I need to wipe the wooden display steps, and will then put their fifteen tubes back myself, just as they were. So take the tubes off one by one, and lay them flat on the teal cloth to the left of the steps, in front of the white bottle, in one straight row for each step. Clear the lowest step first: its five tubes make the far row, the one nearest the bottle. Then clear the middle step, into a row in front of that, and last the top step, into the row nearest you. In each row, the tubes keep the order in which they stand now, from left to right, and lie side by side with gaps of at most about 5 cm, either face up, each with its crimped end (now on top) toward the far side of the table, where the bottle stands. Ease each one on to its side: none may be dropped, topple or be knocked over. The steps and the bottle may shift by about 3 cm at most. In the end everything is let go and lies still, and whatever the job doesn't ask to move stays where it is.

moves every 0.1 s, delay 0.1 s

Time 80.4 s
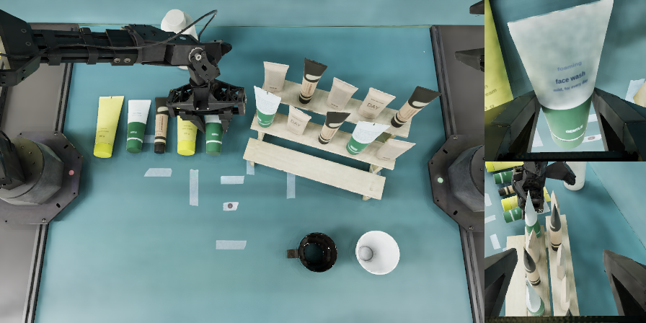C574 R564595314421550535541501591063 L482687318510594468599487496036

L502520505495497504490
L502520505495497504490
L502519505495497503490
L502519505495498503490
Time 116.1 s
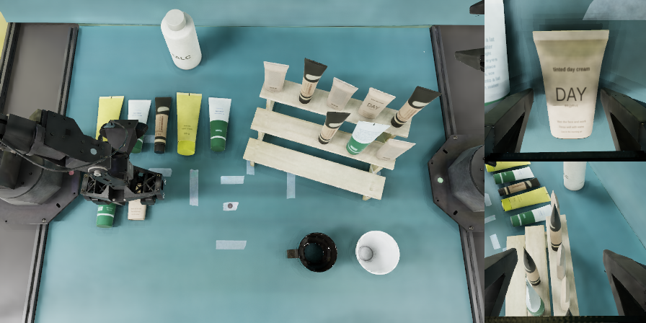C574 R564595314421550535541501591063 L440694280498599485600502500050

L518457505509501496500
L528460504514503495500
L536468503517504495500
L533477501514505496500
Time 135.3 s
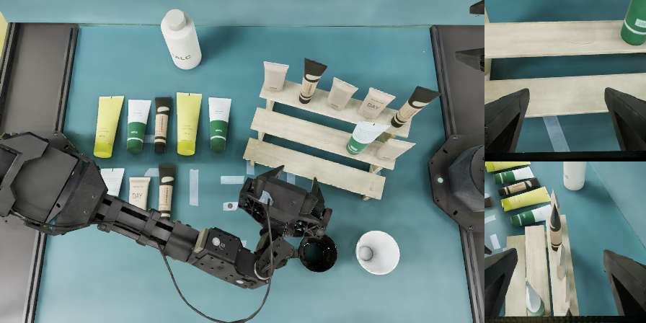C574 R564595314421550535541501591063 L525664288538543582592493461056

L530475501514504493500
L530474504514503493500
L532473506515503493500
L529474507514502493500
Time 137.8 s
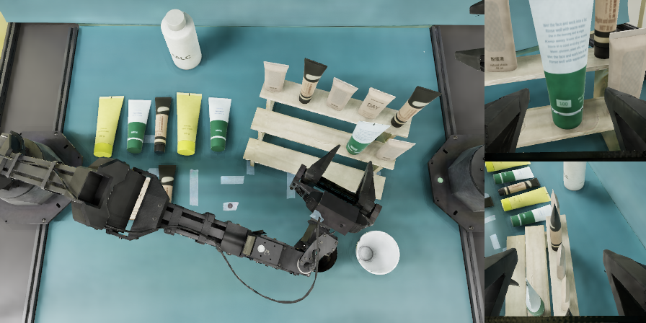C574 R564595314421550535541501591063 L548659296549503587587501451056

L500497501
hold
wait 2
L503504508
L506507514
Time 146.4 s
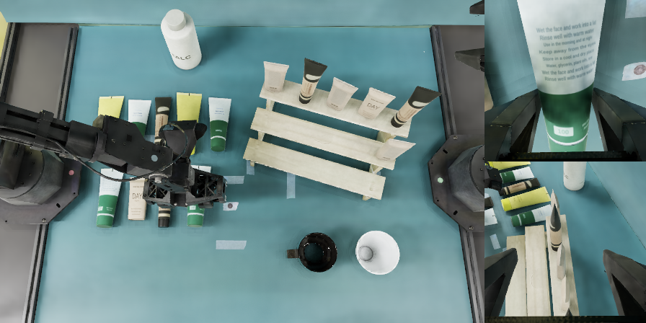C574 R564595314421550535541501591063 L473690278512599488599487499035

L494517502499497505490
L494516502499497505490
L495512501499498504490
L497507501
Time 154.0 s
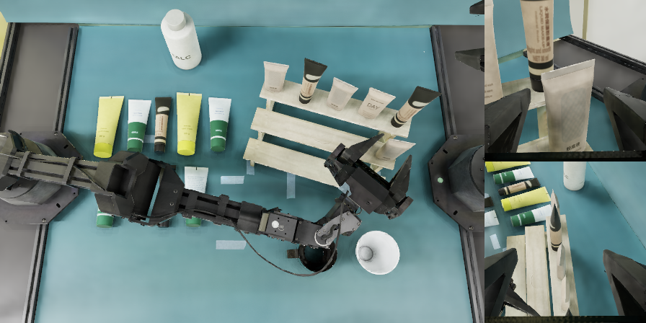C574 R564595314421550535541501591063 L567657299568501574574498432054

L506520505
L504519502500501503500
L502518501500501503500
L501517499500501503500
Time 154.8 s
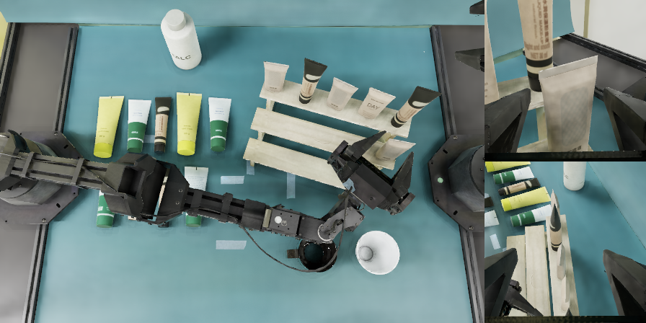C574 R564595314421550535541501591063 L569660301568502574574499432054

L501507499
L501504499
L500502499
hold
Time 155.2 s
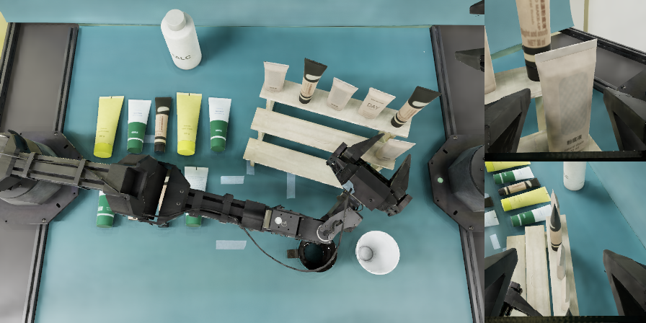C574 R564595314421550535541501591063 L569662301568502573573500432054

hold
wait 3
L501500499500500500466
L501500500500500500466
L501500500500500500478
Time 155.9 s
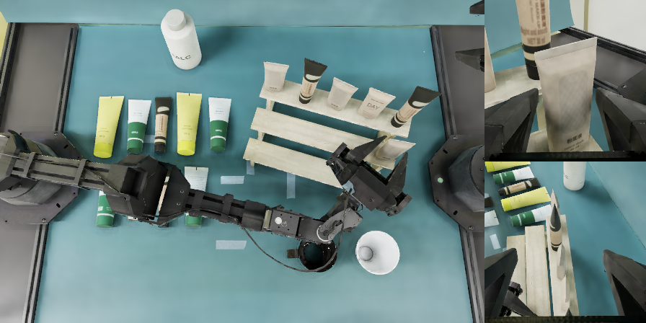C574 R564595314421550535541501591063 L569662301568502573573500432036

L500500499500500500490
L500500500500500500492
L500500500500500500492
L500500500500500500492
L498488498
L496476496
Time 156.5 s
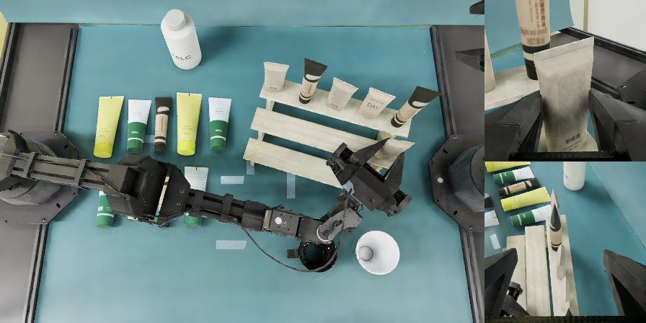C574 R564595314421550535541501591063 L569662301568502573573500432028

L497477496
L498479496
L498483497
L499484498
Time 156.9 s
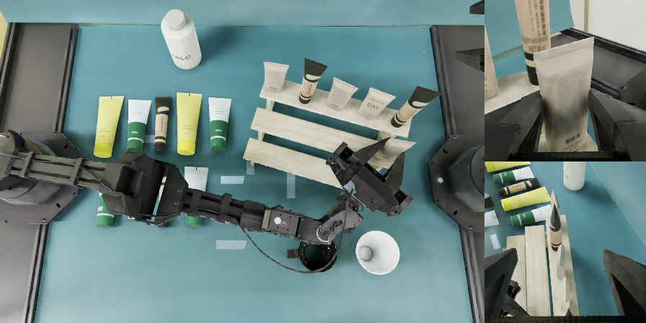C574 R564595314421550535541501591063 L568661300568503573573502432028

L499484498
L499484498
L499488498
L499494499
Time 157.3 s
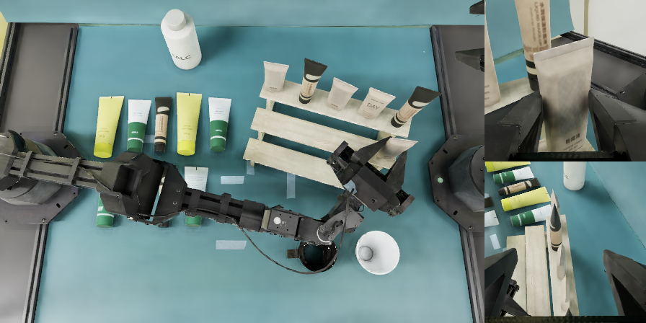C574 R564595314421550535541501591063 L568658300568503573573501432028

L500498500
hold
hold
L489499494495498501490
L477501487490497503490
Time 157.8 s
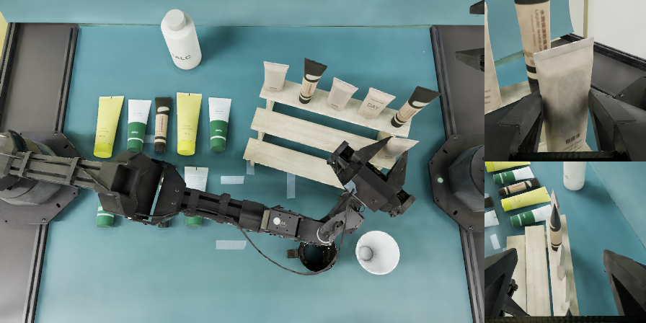C574 R564595314421550535541501591063 L567657300567504574574500433028

L467502484485495505490
L464506483482494506490
L462511487481493507490
L461514491481493508490
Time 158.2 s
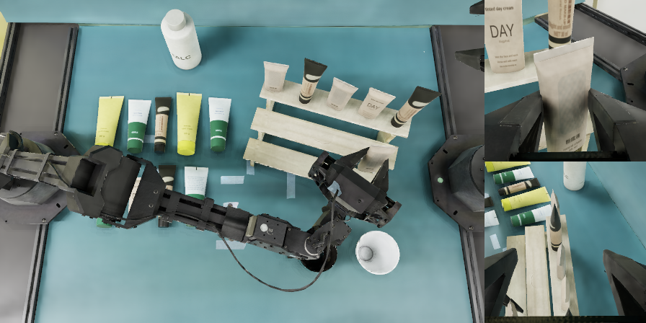C574 R564595314421550535541501591063 L555657293562523575578491438028

L461516494481493508490
L460517493480492508490
L460518493480492508490
L460519492480493508490
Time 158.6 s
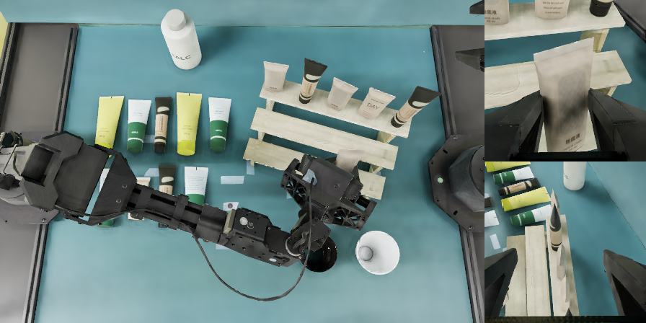C574 R564595314421550535541501591063 L543661292553543573584485448028

L461520492480493507490
L461521494480493508490
L461523494480493508490
L461523495480493508490
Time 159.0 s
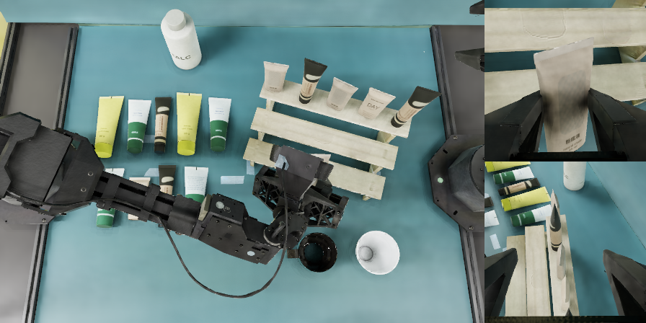C574 R564595314421550535541501591063 L528665288543566561589479460028

L461524496480493508490
L461525498480492509490
L461526499480492509490
L461527498480492509490
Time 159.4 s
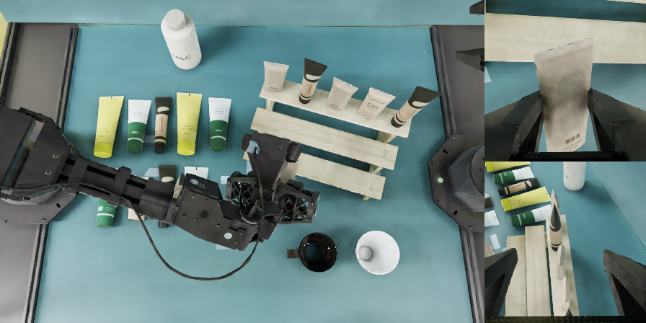C574 R564595314421550535541501591063 L516669286534581548593478472028

L462528498480492509490
L462529498481493510490
L462530497480493509490
L462532497480492509490
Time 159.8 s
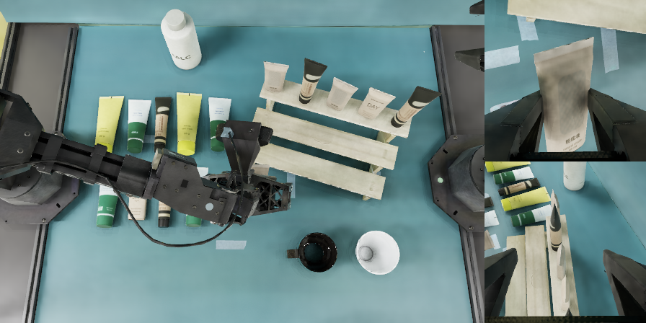C574 R564595314421550535541501591063 L503675284523593529597481484027

L466532498481492509490
L470531498483493509490
L475529499486494508490
L482528500491496506490
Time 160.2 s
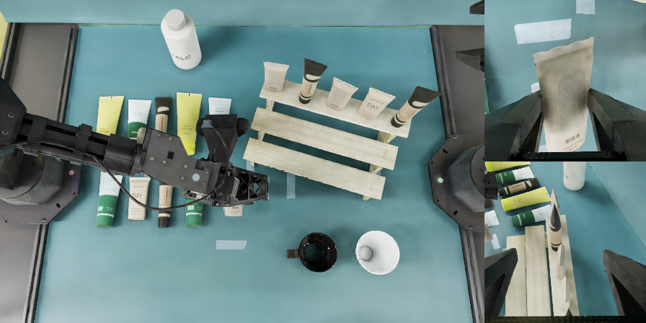C574 R564595314421550535541501591063 L493682283515598509599486495027

L488527500494497505490
L491525501496498504490
L492525502496498504490
L492525502497498505490
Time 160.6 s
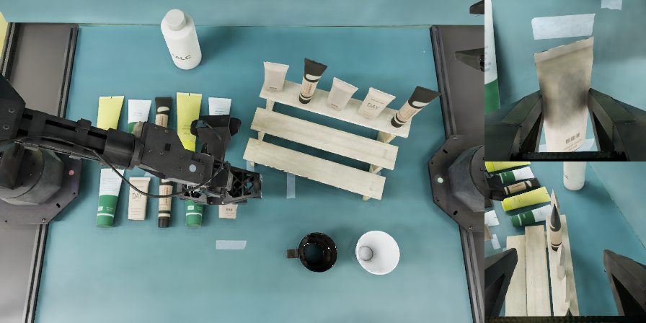C574 R564595314421550535541501591063 L490686282513599502599487498027

L491526503498498505490
L491527502498498506490
L491527502498498506504
L492525503498498506500
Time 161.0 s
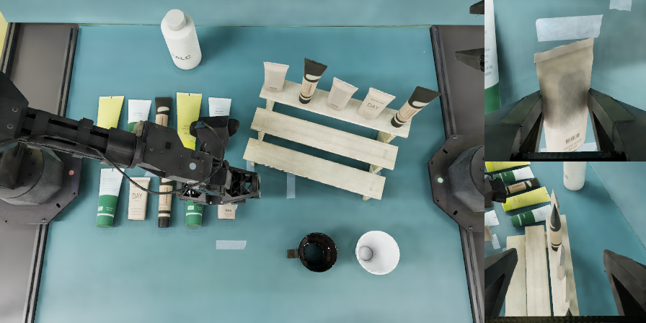C574 R564595314421550535541501591063 L489688282513599500599487499027

L492522503499498505490
L493520503499499505490
L493519502499499505490
L493518503500499505490
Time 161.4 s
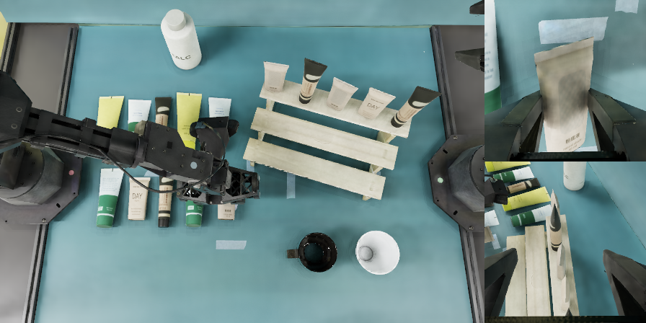C574 R564595314421550535541501591063 L489689282513599499599487500027

L493518503500499505504
L494514503500499504500
L497508501500499502490
L499505500
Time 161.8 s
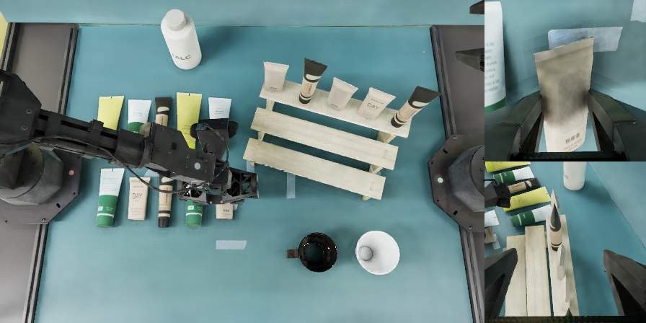C574 R564595314421550535541501591063 L488693283509600499600491501027

L499502500
L499501500500500500504
hold
L499501500500500500490
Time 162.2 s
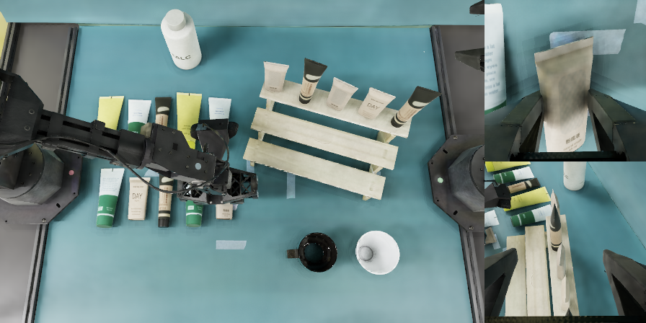C574 R564595314421550535541501591063 L488694283509600499600491501027

hold
L500500500500500500504
hold
L499501499500500501525
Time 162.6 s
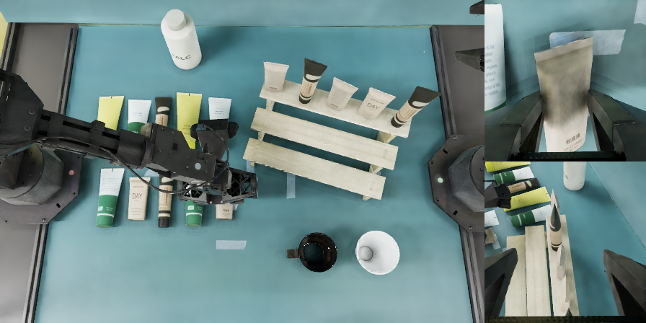C574 R564595314421550535541501591063 L488694283509600499600491501027

L500500500500500500525
L500500499500500500517
hold
hold
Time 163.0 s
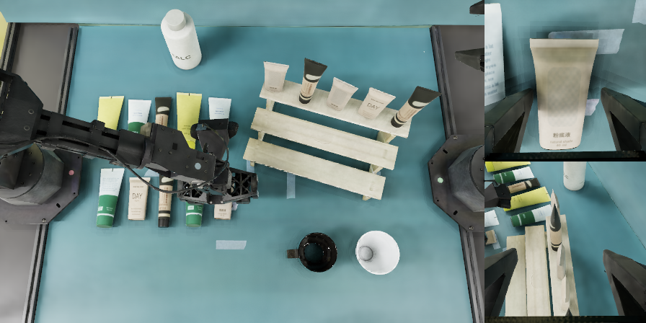C574 R564595314421550535541501591063 L488694283509600499600491501051

hold
hold
L502494500
L504486499
L505473501504500500500
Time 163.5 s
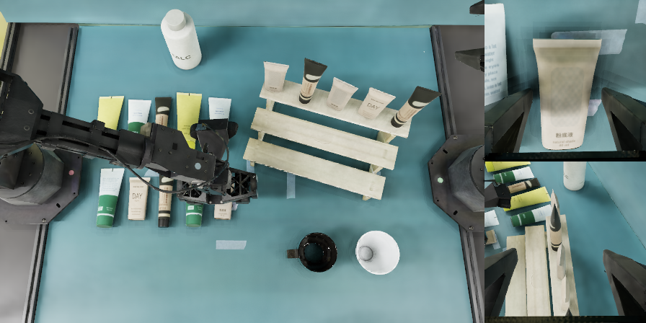C574 R564595314421550535541501591063 L487694283508600499600492501052

L507459501509501498500
L511454505515502496500
L514456507519503495500
L516461512522503495500
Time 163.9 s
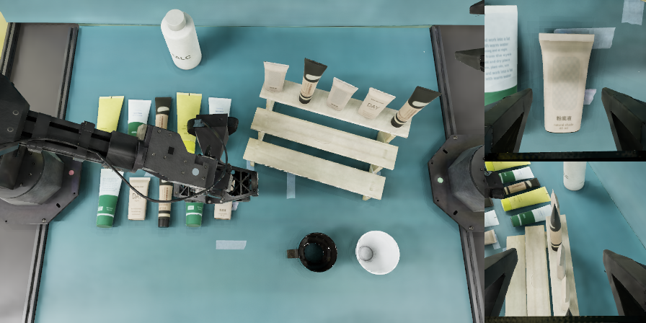C574 R564595314421550535541501591063 L487685285505599512600494500052

L518462515522503495500
L519463516522503496500
L519466518522503496500
L519469519523503497500
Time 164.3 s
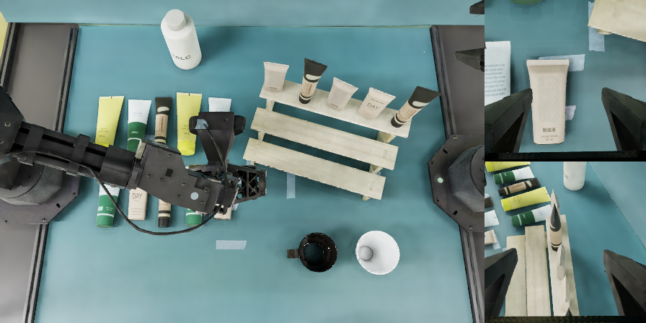C574 R564595314421550535541501591063 L491674290508593537600493496052

L519470519523503497500
L519470519523502497500
L519470519523502497500
L519471519523502497500
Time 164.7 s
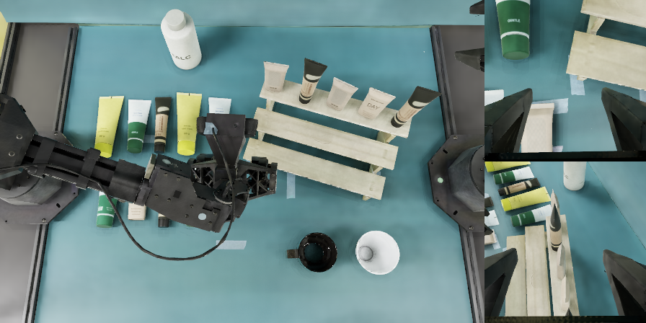C574 R564595314421550535541501591063 L496666297510579560599494491052

L519471519523502497500
L520471520523503496500
L520471521523503496500
L520471522523502496500
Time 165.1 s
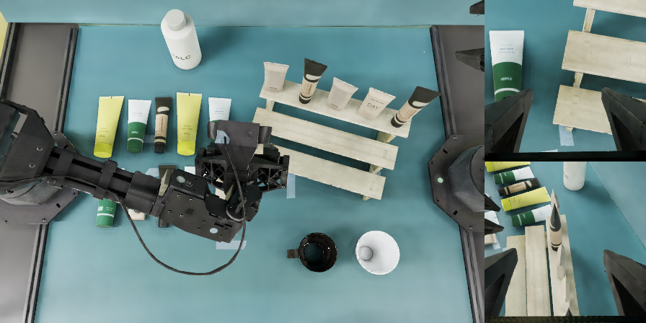C574 R564595314421550535541501591063 L501659304513560579599496487052

L519472522523502496500
L519473523523502496500
L517476523521502496500
L513480519515500497500
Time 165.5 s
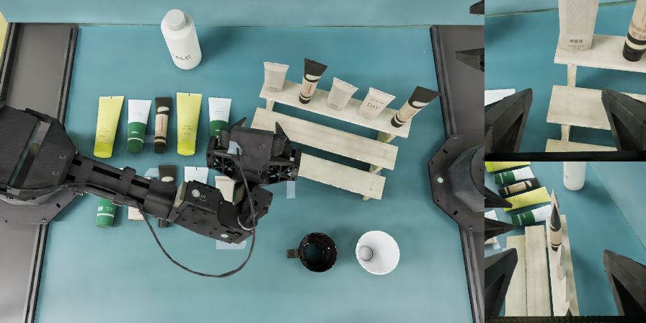C574 R564595314421550535541501591063 L507653312517534593598499483052

L510483518514500497500
L509486516515501496500
L508488515515501496500
L505490510510500498500
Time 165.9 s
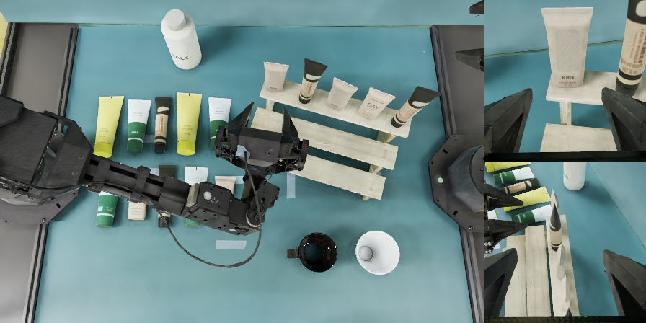C574 R564595314421550535541501591063 L510651316518520596598500482052

L503493509505500499500
L503494509502500498500
L503495510
L502496511
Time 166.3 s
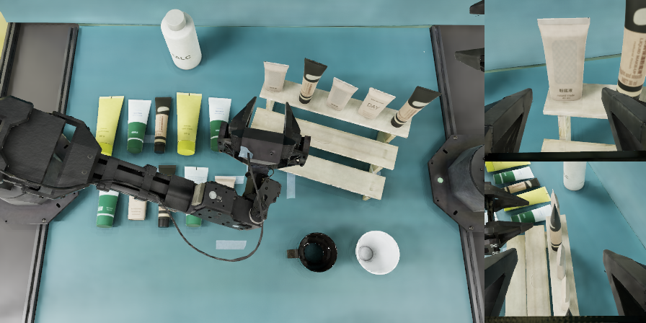C574 R564595314421550535541501591063 L511651319518515597598501482052

L502496510
L502495508
L502494505
L502493503
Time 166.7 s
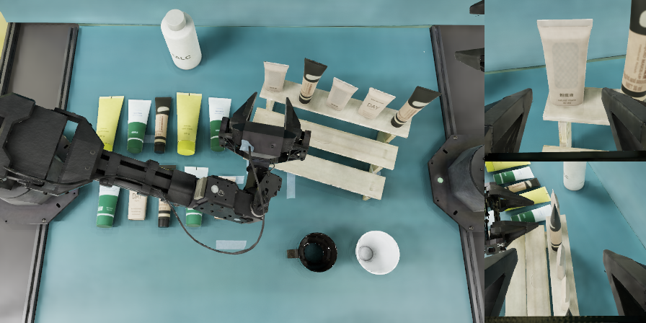C574 R564595314421550535541501591063 L511652321517515597598501482052

L501494503
L501493503
L502493503
L501494502
L500494501
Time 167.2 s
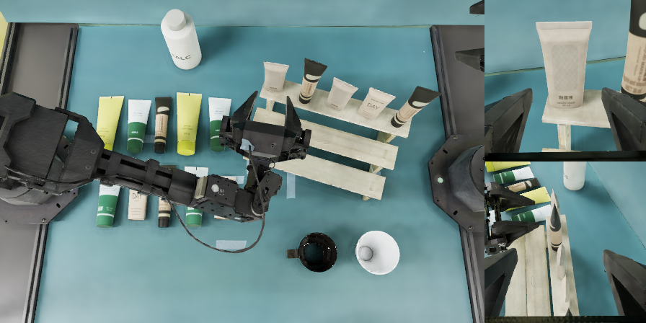C574 R564595314421550535541501591063 L511651322518514597598501482052

L500495500
L500496500
L500496500
L500496500
L500496500
L500496500
L500498500
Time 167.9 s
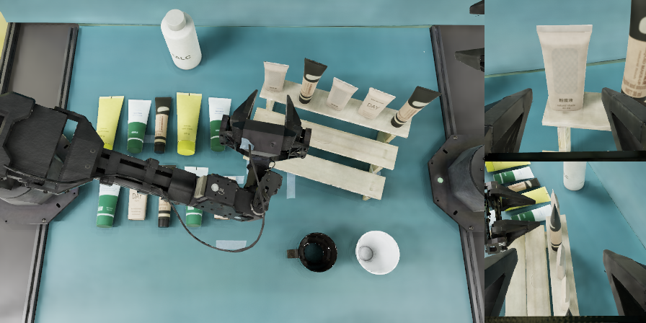C574 R564595314421550535541501591063 L511651322518514597598500482052

hold
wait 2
L501504509
L501508516500501500500
L501510520
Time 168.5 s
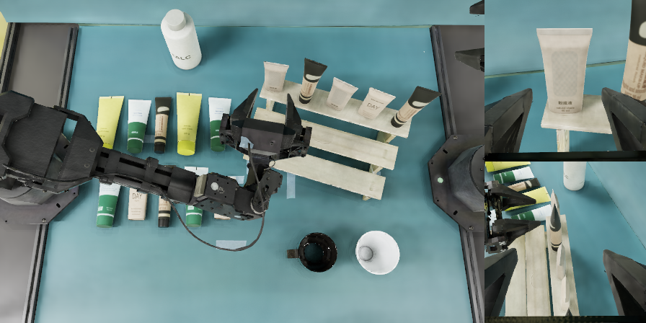C574 R564595314421550535541501591063 L512650323518514597598499482052

L500511518
L500512514
L501512510501501503500
L501512507501501503500
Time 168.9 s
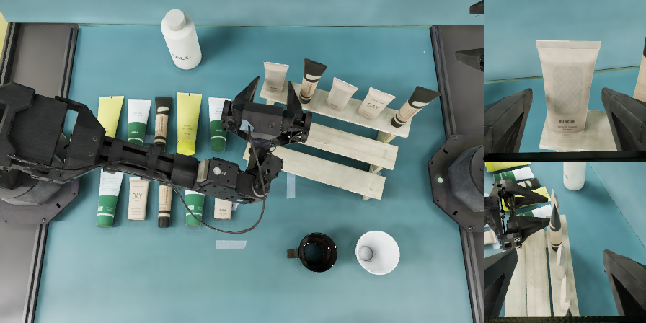C574 R564595314421550535541501591063 L512651330518513597598497482052

L501513506500501504500
L501514507500500504500
L501515507500500504500
L502515508501500504500
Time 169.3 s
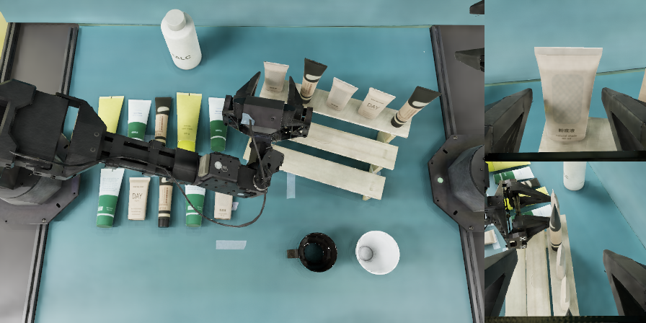C574 R564595314421550535541501591063 L513652332518513597598497482052

L502513505501501503500
L502511502
L501510499
L500511499
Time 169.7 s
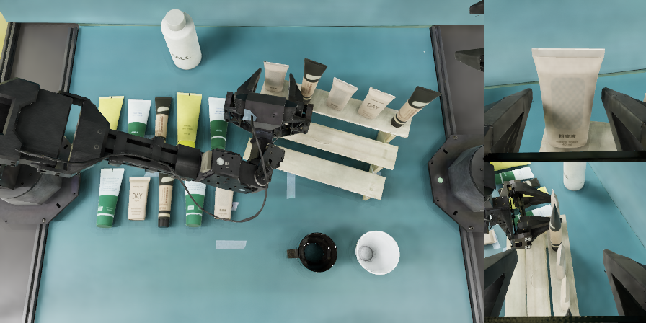C574 R564595314421550535541501591063 L513652334519513597598498481052

L500511499
L500511499500500503500
L500509499
L500506499
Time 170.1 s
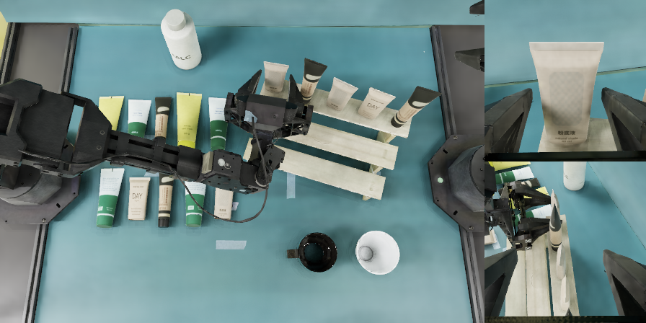C574 R564595314421550535541501591063 L513654334519513597598499481052

L500503499
hold
hold
hold
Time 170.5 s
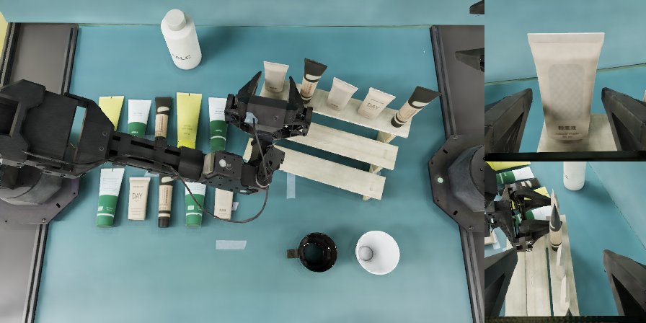C574 R564595314421550535541501591063 L513655334518513597598500482052

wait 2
L500499500500500500472
L500499500500500500472
L500499500500500500483
L500499500500500500489
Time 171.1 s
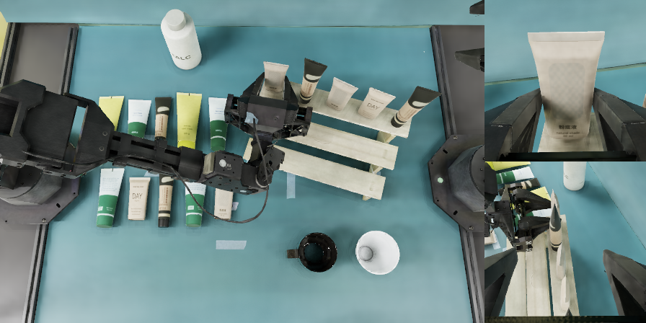C574 R564595314421550535541501591063 L513655334518513597598501482034

L500499500500500500490
L500500500500500500491
hold
L500488497
L499476494
L499477494
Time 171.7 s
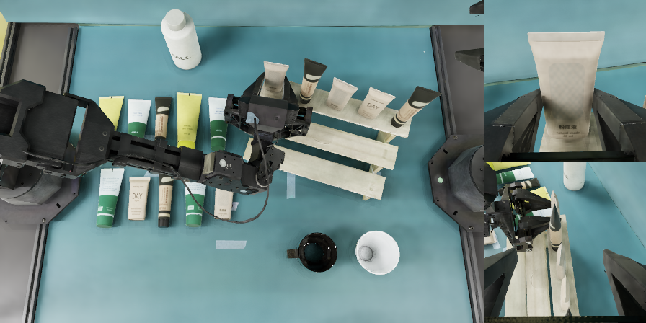C574 R564595314421550535541501591063 L513655333517514598598503482033

L501481495500501497490
L501488497
L501490499
L501490499
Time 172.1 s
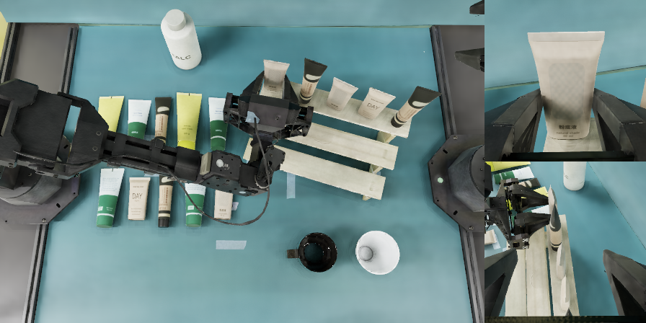C574 R564595314421550535541501591063 L513652332518514598598503482033

L501491499
L501492499
L501495499
L501497499
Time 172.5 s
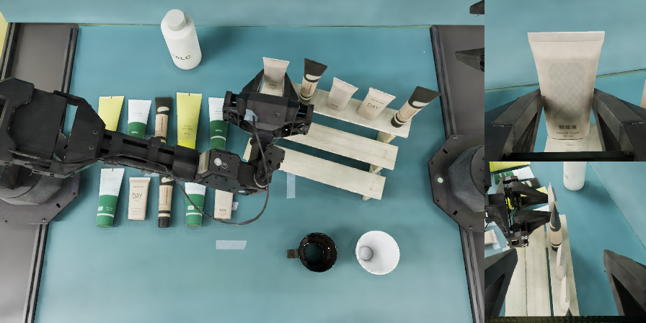C574 R564595314421550535541501591063 L513650332518513597598501482033

L501499499
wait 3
L491501488496499500490
L483502475491499500490
L481504471491499501490
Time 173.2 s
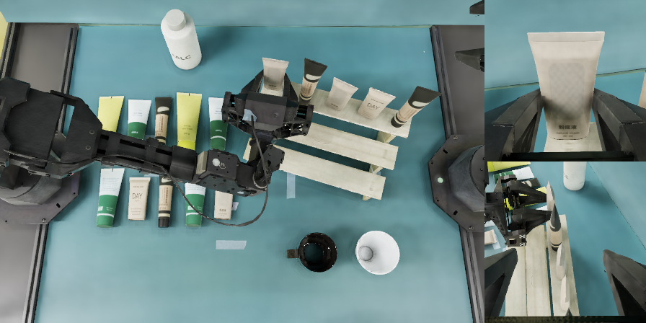C574 R564595314421550535541501591063 L512649330518516597598500482033

L477508469489499502490
L472512471487498503490
L469513471485498503490
L477511480490498503490
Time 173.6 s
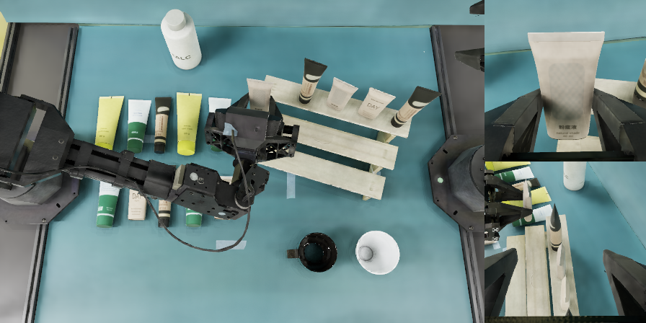C574 R564595314421550535541501591063 L505650319517530594598498482033

L477512479490498503490
L473515477488498503490
L469516473486498503490
L477513479490499503490
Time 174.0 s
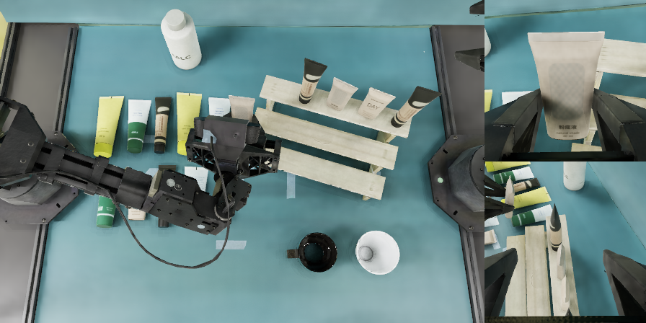C574 R564595314421550535541501591063 L497652311516543589599496484033

L477514479490499503490
L473517477488498503490
L469518473486498503490
L477515479490499503490
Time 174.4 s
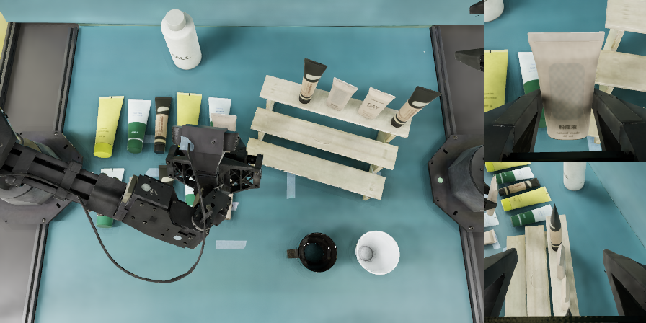C574 R564595314421550535541501591063 L489655303514556582599495486033

L476516479490499504490
L472519478488498504490
L468520474486498504490
L476517480490499504490
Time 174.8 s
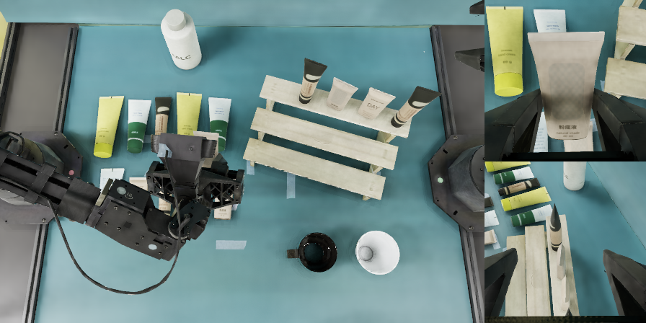C574 R564595314421550535541501591063 L480658293513569572599494488033

L476517480490498504490
L472519478488498504490
L468521473486498504490
L475518480491499504490
